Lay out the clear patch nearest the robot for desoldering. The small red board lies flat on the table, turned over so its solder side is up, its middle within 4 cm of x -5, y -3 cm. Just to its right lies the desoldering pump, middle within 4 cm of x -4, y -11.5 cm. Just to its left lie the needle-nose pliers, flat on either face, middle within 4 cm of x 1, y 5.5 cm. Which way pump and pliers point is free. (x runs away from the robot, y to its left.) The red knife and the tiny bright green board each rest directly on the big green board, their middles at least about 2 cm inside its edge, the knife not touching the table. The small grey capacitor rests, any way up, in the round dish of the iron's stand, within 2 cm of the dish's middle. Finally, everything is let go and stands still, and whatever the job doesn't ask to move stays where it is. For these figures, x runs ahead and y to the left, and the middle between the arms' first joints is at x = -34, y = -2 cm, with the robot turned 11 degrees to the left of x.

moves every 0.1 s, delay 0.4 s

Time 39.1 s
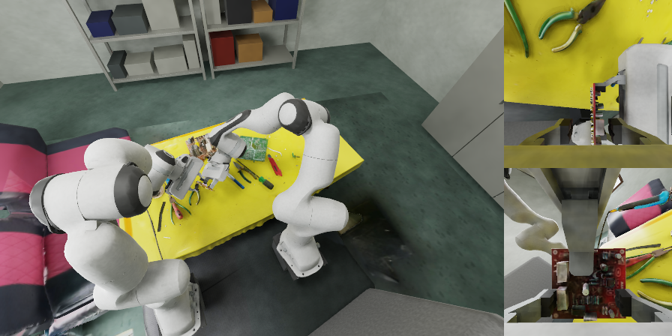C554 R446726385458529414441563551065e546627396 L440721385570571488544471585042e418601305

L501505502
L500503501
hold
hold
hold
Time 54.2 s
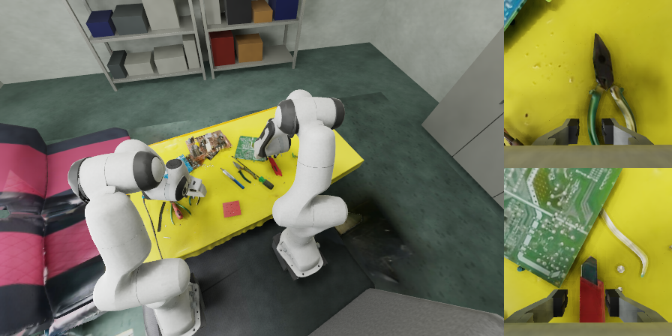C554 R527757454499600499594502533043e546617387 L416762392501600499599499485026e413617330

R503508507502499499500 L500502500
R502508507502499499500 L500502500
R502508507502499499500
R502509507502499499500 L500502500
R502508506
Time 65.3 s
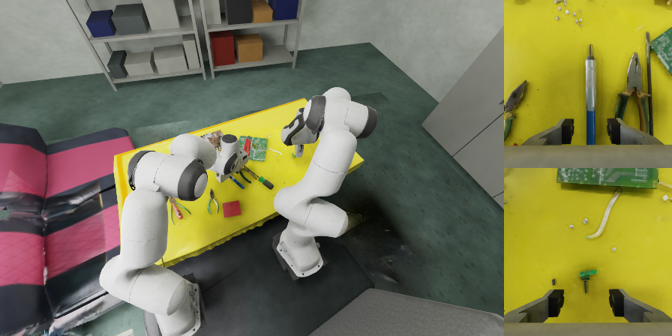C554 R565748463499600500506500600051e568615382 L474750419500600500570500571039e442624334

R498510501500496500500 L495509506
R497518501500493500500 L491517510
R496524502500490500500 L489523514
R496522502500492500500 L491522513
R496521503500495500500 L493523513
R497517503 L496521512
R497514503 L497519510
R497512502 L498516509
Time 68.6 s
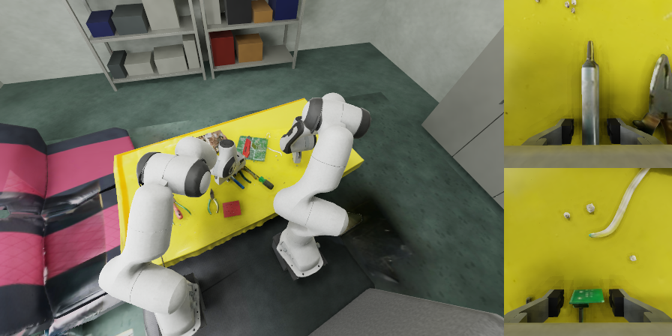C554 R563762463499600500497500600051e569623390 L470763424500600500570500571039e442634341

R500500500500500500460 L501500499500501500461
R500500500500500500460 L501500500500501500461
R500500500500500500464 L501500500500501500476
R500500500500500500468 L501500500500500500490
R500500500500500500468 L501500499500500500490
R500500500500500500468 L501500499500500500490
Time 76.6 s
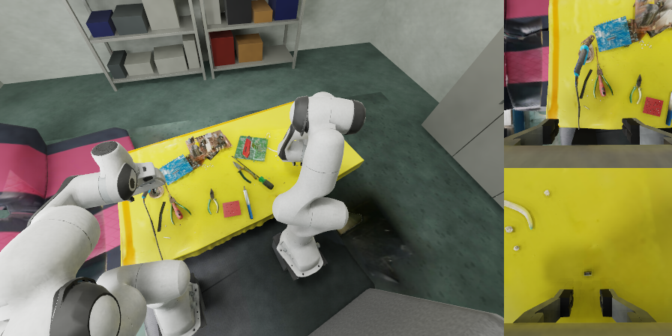C554 R566756441500600500600500497030e557612380 L392692355499600501590500543075e422602244

R500498501 L492492488
L495494488
L497495489
L498495489
L499495489
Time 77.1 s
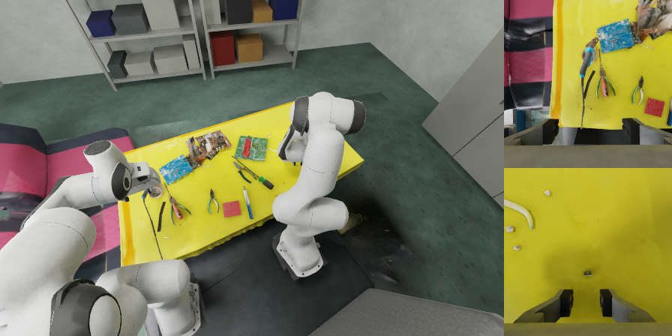C554 R566756441500600501600500497030e557612380 L388690354499600502590500543075e422602243

L499495490
L499495491
L499497494
L500499497
L502501499
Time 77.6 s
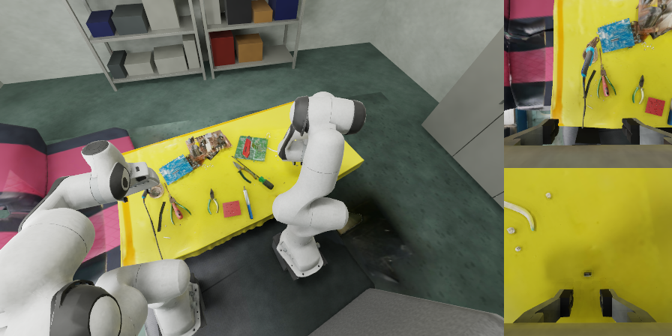C554 R566756442500600501600500497030e557611380 L388689352499600501591501542075e423602242

L502503500
L502504500
L502503500
L501503500
hold
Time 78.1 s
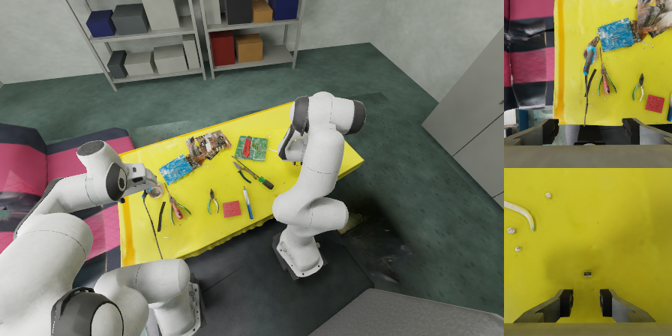C554 R566756442500600501600500497030e557611380 L387688351499600501591501541075e424603240

hold
hold
L500500502
L500500502
L500500502
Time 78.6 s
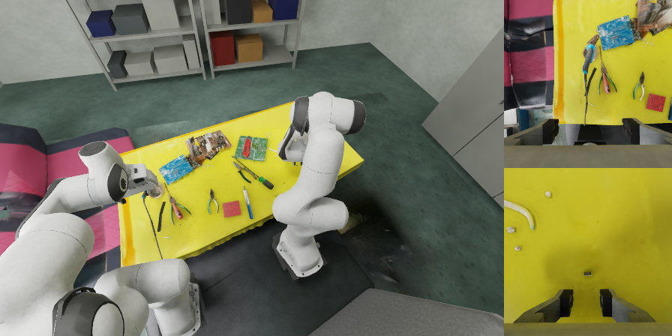C554 R566756442500600501600500497030e557611380 L388688350499600500591501541075e424603240

L500500502
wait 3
R500505505500498500500
R501509509500497500500
R501513512500496500500
R501513512500497500500
R501517512
R500518511
R500518510
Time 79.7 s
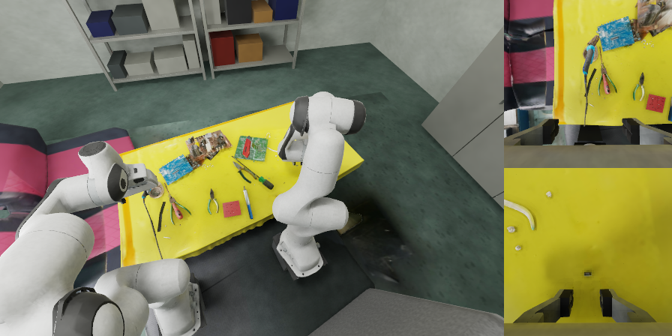C554 R566756442500600501600500499030e557612380 L388688351499600501591501541075e424603240

R500517509
R500517508
R501515507
R500514506
R500513506
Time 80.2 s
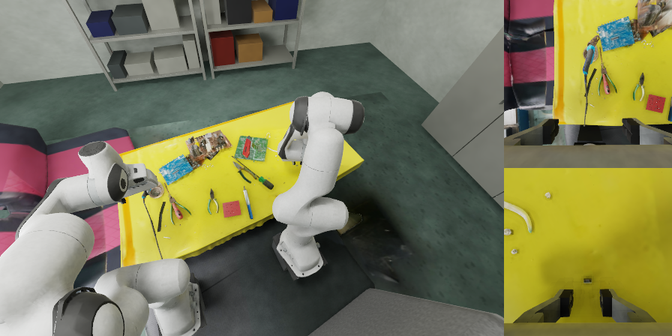C554 R566758444500600500600500500030e557613382 L388688351499600501591501541075e424603240

R501512507
R501512507
R501512507
R501512507
R501512507
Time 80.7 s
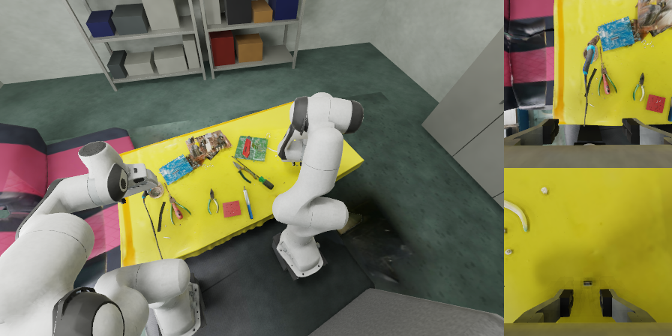C554 R566759444499600500600501500030e557615384 L388688351499600501591501541075e424603240

R501512507
R501513507
R500512506
R500510504
R500507503
R500504502
R500502502
R500501502
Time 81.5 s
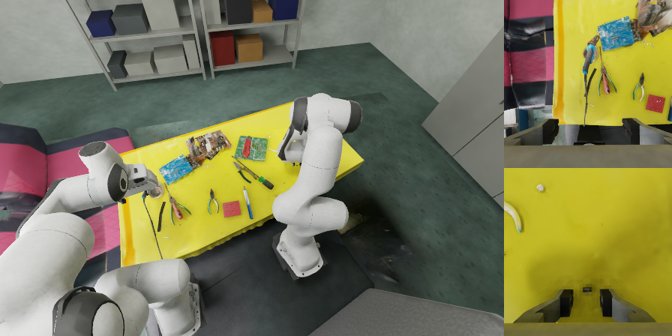C554 R566762445500600500600500500030e558616386 L388688351499600501591501541075e424603240

R500501502
R500501502
R500502501
R501502501
hold
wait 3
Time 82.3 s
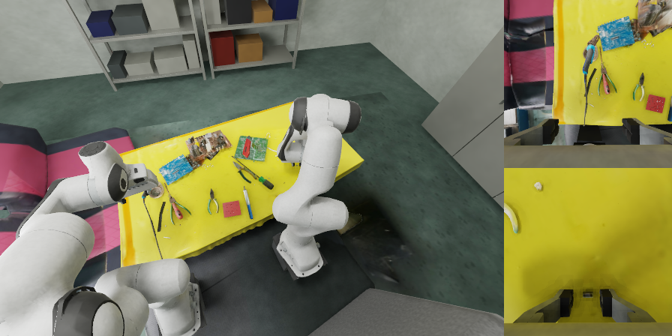C554 R566763445500600501600500500030e558617387 L388689351499600501591501542075e424603240

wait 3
R500500499
hold
hold
R499500500500500500470
R500500500500500500470
R500500500500500500486
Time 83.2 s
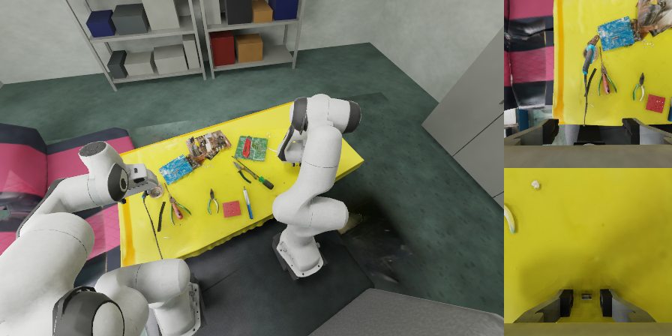C554 R566764446500600501600500501030e558618387 L388689351499600501591501541075e424603240

R500500500500500500490
R500500500500500500490
R500500500500500500490
hold
hold
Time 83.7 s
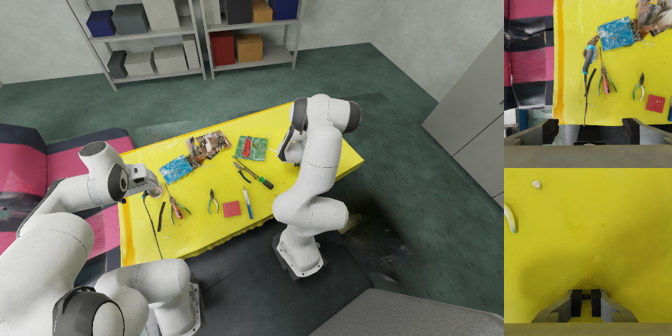C554 R566764446500600501600500501010e558617386 L388688351499600501591501541075e424603240

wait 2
R496486498
R492473497
R485460495
R479451491
R467448483500499500490
R455449476501497501490
R448462471502495502490
R446473468502494503490
R450483468502495503490
R453489470503495503490
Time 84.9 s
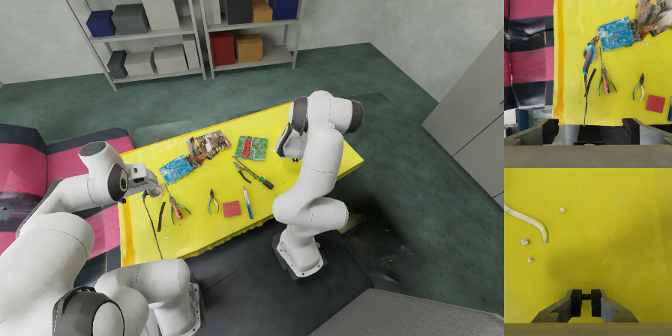C554 R560752447499600503600501504010e555611379 L388688351499600501591501541075e424603240

R454492472503496503490
R454493474503496503490
R454493474503496504490
R454492474504495503490
R456492474504495503490
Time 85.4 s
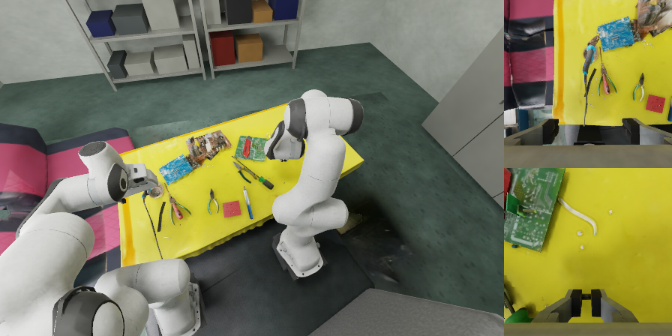C554 R541747440495600506599504514010e550606371 L388688351499600501591501541075e424603240

R457492474504494503490
R457492474504494503490
R459492474504494502490
R460493475503494502490
R460494475503494502490
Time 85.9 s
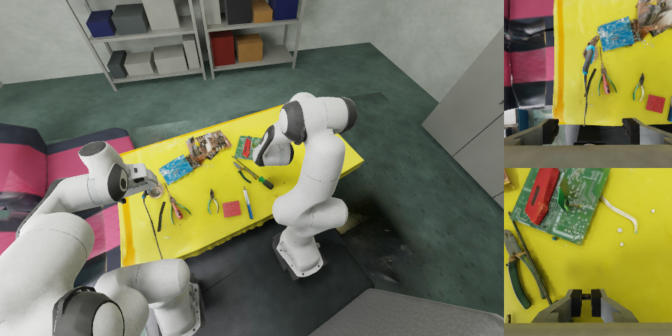C554 R522747434489599509597508522010e546605370 L388688351499600501591501541075e424603240

R460494475503495502490
R460495476504495502490
R459497475504495502490
R459498475503496502490
R458500475503496502490
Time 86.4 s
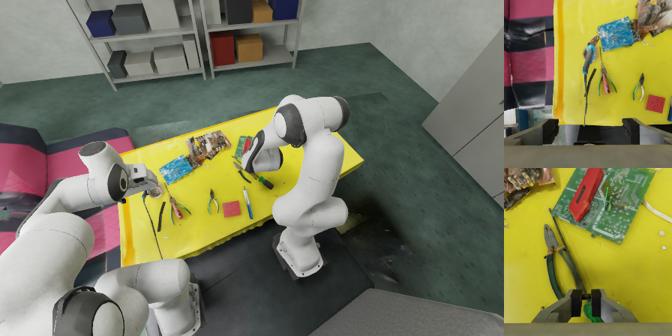C554 R507745429484598512594511532010e542605369 L388688351499600501591501541075e424603240

R458502476502496502490
R459503478502496502490
R459503480502496502490
R458503483503496502490
R458503485503496502490
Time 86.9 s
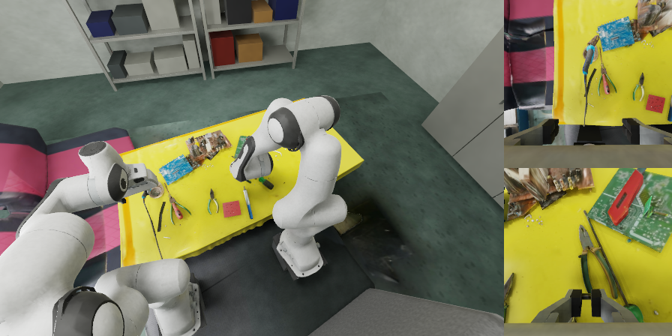C554 R488743421479596516589513543010e535605367 L388688351499600501591501541075e424603240

R456504485503496503490
R455504485503496503490
R456505486502497503490
R456505487502497502490
R455505487503497502490
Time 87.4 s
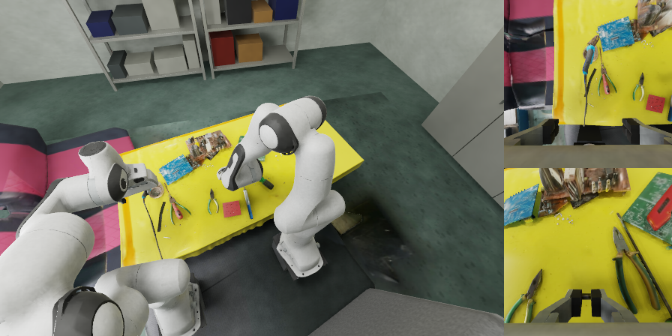C554 R471743414474595518584514552010e528606366 L388688351499600501591501541075e424603240

R455504487503496502490
R454504486503496502490
R454504486503496503490
R456504487503496503490
R455504487504496503490
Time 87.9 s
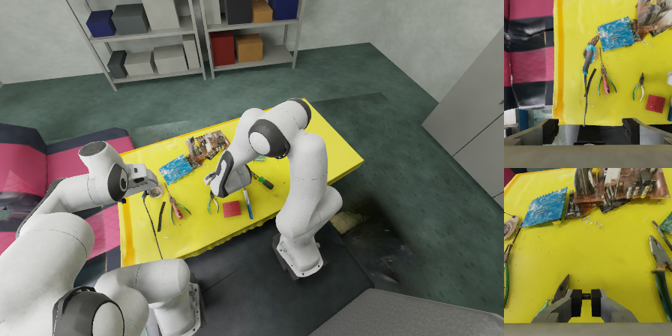C554 R454743408468593519579515560010e519609365 L388688351499600501591501541075e424603240

R455504488504496502490
R454504488504496502490
R452505489504495502490
R451505491504495502490
R452506493504495502490
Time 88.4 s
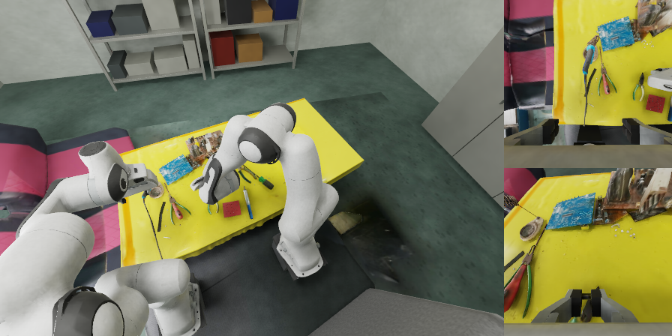C554 R437743402462591520573516567010e510613363 L388688351499600501591501541075e424603240

R451507495505493503490
R450508496506490504490
R458508499506491504490
R459509500508487506490
R457509500510483507490
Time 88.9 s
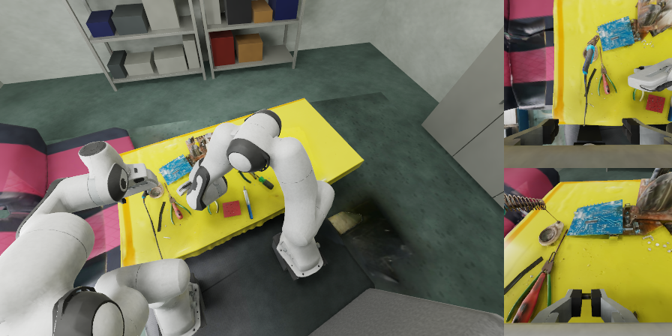C554 R420743397457588520566516573010e501618360 L388688351499600501591501541075e424603240

R454509500511479509490
R452510502512478509490
R454511505511479509490
R458511506510481508490
R463510505508484507490
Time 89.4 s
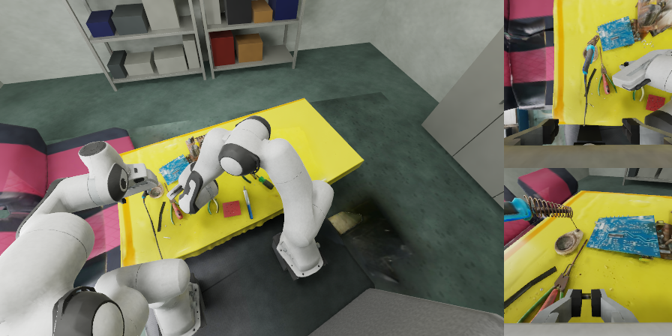C554 R405745396447582519550512586010e495626364 L388688351499600501591501541075e424603240

R474507504506489505490
R478505503505491505490
R481504501505492504490
R481503500504492504490
R483503500504493503490
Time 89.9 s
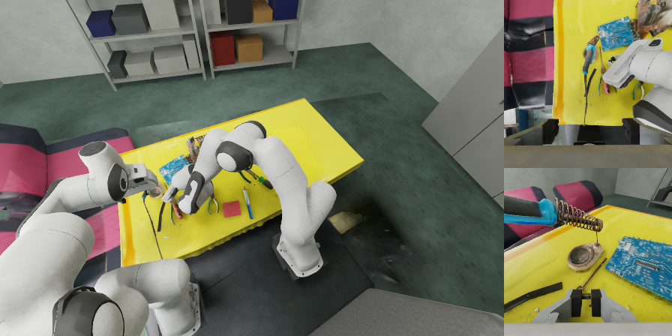C554 R393748397436575515530507595010e492636372 L388688351499600501591501541075e424603240

R484503500504493503490
R485504500504493502490
R485504499504493502490
R486504499503494502490
R489504499502496502490
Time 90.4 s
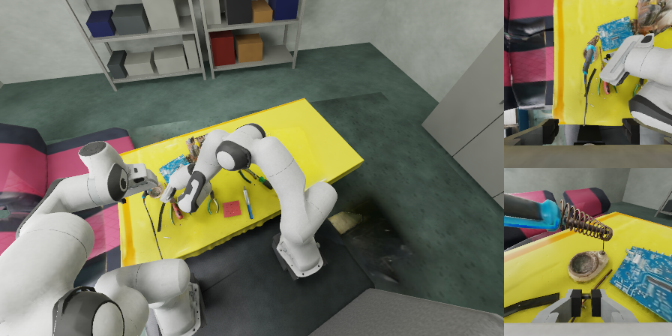C554 R387749398431571512521503598010e491642376 L388688351499600501591501541075e424603240

R492503498502497501490
R495502498
R496501497
R496501497
R496501497
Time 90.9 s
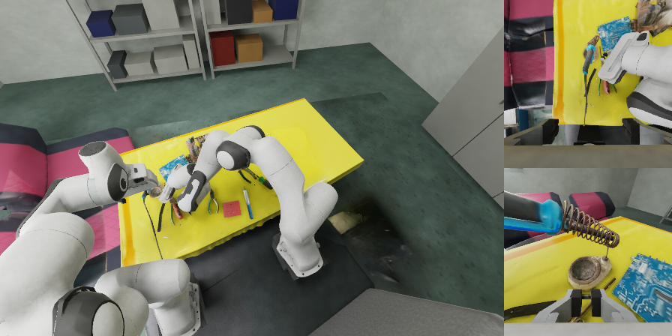C554 R384750399429569511516501599010e491645378 L388688351499600501591501541075e424603240

R496501497
R497501497
R498501498
hold
hold
